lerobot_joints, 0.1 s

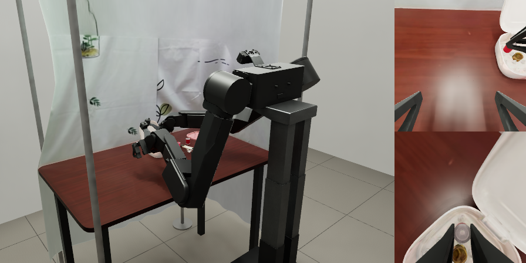R joints -50 -9 42 -41 -25 12 51, 596 113 37, 40 42 -82, 71 -70 -1, 20. L joints 7 -18 -10 106 15 14 -60, 465 245 85, 76 0 -64, 0 -100 0, 97. Camera -768 982 699, 72 -61 -34, -65 -76 0
{"right_j1.pos": -49.6, "right_j2.pos": -9.2, "right_j3.pos": 41.9, "right_j4.pos": -40.6, "right_j5.pos": -24.9, "right_j6.pos": 12.3, "right_j7.pos": 50.8, "right_grip.pos": 20, "left_j1.pos": 7.2, "left_j2.pos": -17.7, "left_j3.pos": -10.2, "left_j4.pos": 106.2, "left_j5.pos": 14.8, "left_j6.pos": 14.2, "left_j7.pos": -60.1, "left_grip.pos": 97}

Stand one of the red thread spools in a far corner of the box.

{"right_j1.pos": -49.6, "right_j2.pos": -9.2, "right_j3.pos": 41.9, "right_j4.pos": -40.6, "right_j5.pos": -24.9, "right_j6.pos": 12.3, "right_j7.pos": 50.7, "right_grip.pos": 36, "left_j1.pos": 7.2, "left_j2.pos": -17.7, "left_j3.pos": -10.2, "left_j4.pos": 106.2, "left_j5.pos": 14.8, "left_j6.pos": 14.2, "left_j7.pos": -60.1, "left_grip.pos": 100}
